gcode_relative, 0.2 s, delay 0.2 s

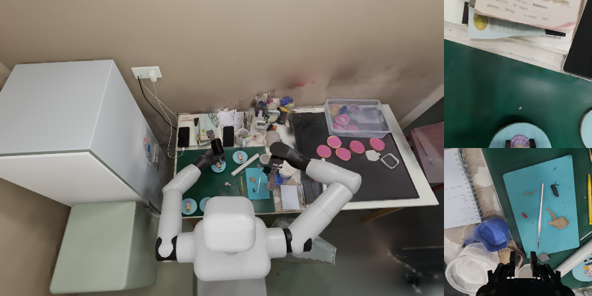R 396 -255 130, 1 1 -100, 28 96 1, 21. L 529 42 50, 14 4 -99, 29 -96 0, 27. Camera -90 19 1364, 48 -1 -88, -6 -100 -2

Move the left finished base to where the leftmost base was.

T1 G91 G1 X0.0 Y0.0 Z0.0 A0.0 B0.0 C0.0 S20.7
T2 G91 G1 X-2.4 Y28.7 Z1.3 A0.0 B0.3 C-0.5 S23.6
